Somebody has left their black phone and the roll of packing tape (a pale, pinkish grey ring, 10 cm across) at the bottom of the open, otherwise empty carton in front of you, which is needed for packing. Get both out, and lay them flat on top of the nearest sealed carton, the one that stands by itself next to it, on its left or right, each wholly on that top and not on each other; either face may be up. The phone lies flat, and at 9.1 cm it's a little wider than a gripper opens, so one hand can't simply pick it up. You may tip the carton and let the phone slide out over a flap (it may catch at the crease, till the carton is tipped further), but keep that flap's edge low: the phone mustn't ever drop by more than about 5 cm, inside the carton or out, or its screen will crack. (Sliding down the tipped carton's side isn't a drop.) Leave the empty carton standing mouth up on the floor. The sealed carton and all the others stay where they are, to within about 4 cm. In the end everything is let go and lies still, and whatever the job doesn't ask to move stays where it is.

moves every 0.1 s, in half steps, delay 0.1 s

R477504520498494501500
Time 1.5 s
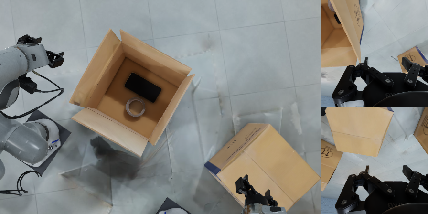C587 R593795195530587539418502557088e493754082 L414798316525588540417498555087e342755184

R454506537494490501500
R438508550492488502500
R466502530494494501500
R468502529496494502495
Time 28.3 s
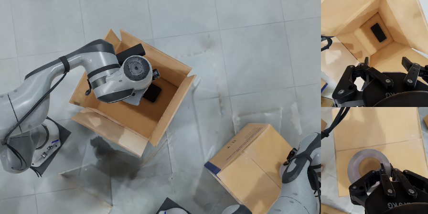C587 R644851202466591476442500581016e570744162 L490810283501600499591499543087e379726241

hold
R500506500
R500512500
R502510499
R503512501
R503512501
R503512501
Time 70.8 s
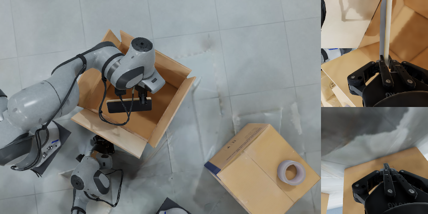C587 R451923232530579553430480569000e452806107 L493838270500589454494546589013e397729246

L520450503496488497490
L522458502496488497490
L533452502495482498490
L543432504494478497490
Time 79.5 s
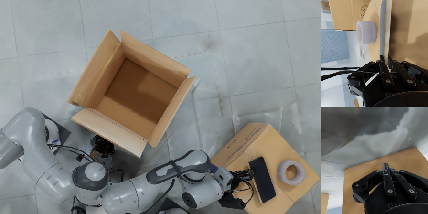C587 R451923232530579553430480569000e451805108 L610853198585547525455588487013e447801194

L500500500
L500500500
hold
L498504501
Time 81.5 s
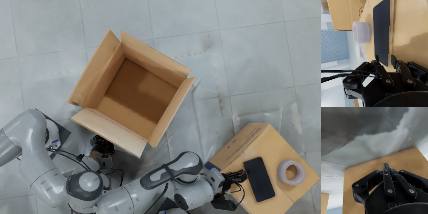C587 R451923232530579553430480569000e451805108 L602856195585547524455588487036e441798186

L455466488
L470476496
L488494502
L500510504
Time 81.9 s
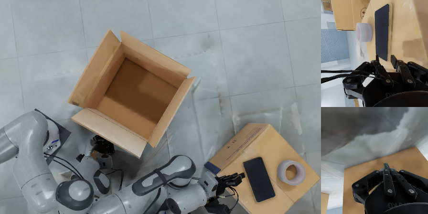C587 R451923232530579553430480569000e451805108 L595851193585547525455588487036e436791181

L503506501
hold
hold
hold
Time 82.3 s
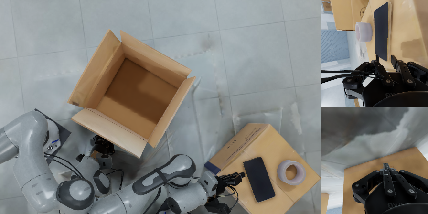C587 R451923232530579553430480569000e451805108 L596851193585547524455588487036e436791181

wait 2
L497472515
L496444530
L493426541
L491434537
L494470517
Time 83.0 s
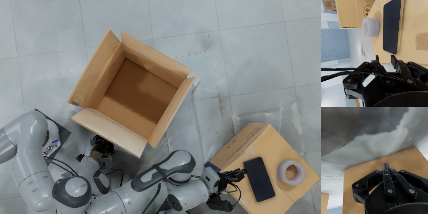C587 R451923232530579553430480569000e451805108 L595840200585546525455589487036e436784183

L496494505
L497508495
hold
hold
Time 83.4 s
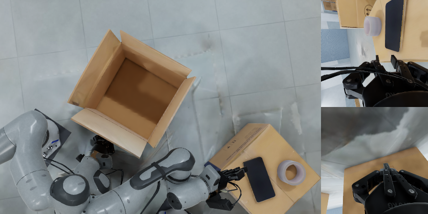C587 R451923232530579553430480569000e451805108 L595838201585547524455588487036e435780184

hold
hold
hold
hold
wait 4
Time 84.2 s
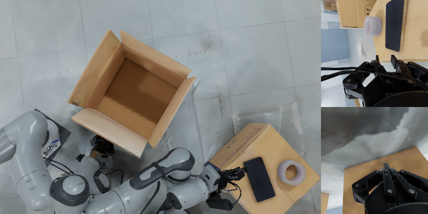C587 R451923232530579553430480569000e451805108 L595838201585547525455588487036e435780184

hold
hold
hold
hold
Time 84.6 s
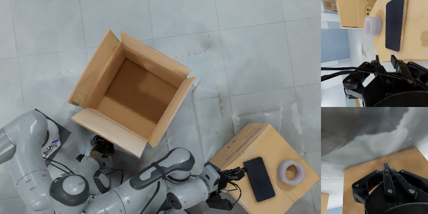C587 R451923232530579553430480569000e451805108 L595838201585547525455588487036e435780184

hold
hold
hold
hold
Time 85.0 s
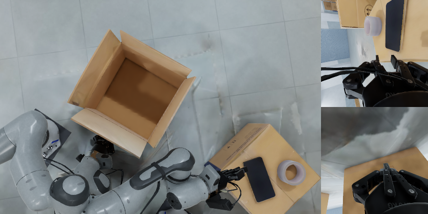C587 R451923232530579553430480569000e451805108 L595838201585547525455588487036e435780184

done
